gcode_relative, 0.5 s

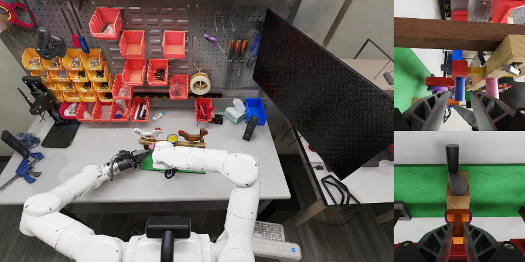R 482 42 117, 49 -3 -87, 5 100 0, 12. L 497 176 113, 47 -88 5, 2 6 100, 24. Camera -81 -61 1046, 62 -2 -78, 0 -100 3

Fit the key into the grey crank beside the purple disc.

T1 G91 G1 X0.1 Y-0.1 Z-4.7 A0.1 B0.0 C-0.2 S0.0
T2 G91 G1 X0.0 Y0.0 Z0.0 A0.0 B0.0 C0.0 S23.7
